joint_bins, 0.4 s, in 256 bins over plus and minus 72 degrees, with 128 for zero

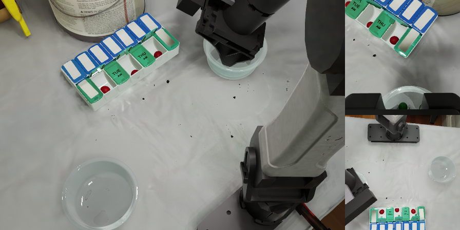R joints -41 88 45 -42 -25 -77, 206 -132 20, 34 27 -90, 61 -79 -1, 16. Camera -21 186 558, 34 -29 -89, -64 -76 0

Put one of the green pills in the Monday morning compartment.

128 124 133 119 128 128 19
